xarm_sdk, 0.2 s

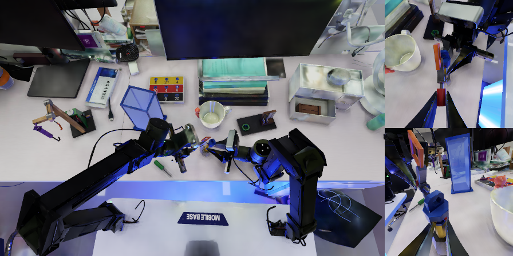R 267 -18 62, 19 98 -3, 97 -20 -14, 17. L 247 44 117, 26 -70 -66, -93 -36 0, 12. Camera 7 5 866, 38 5 -92, 5 -100 -4
right.set_servo_cartesian([266.9, -17.7, 62.3, -102.4, -81.8, 1.0])
right.set_gripper_position(166)
left.set_servo_cartesian([246.6, 43.8, 117.1, 179.6, -48.6, -68.8])
left.set_gripper_position(120)

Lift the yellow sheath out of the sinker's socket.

right.set_servo_cartesian([269.8, -24.1, 72.3, -114.7, -81.6, 13.1])
right.set_gripper_position(0)
left.set_servo_cartesian([246.6, 45.9, 116.0, 179.8, -48.4, -68.9])
left.set_gripper_position(0)
